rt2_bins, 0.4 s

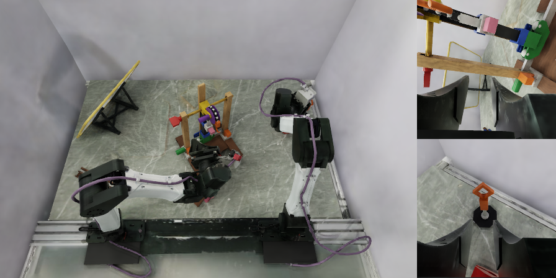R 492 -435 92, 53 -81 -26, -84 -54 0, 31. L 260 14 185, 99 1 -13, -12 -34 -93, 35. Camera -180 -11 963, 51 -2 -86, -1 -100 1

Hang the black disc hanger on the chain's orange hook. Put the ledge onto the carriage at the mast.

0 128 128 128 128 128 128 165 125 167 128 100 135 150 150
